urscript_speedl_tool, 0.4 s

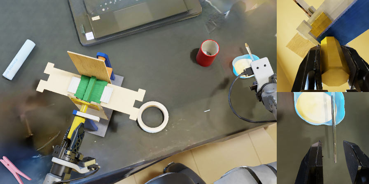R 378 911 320, 16 83 54, 91 -33 24, 28. L -157 807 161, 30 -2 95, -66 72 22, 26. Camera 979, 0 95 30, 100 0 0

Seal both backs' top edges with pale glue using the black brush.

speedl(in_tool([-0.007, 0.009, 0.088, 0.06, 0.16, -0.10]), a=5) # right
rq_move(169) # right
speedl(in_tool([0.000, 0.000, 0.000, 0.00, 0.00, 0.00]), a=5) # left
rq_move(255) # left
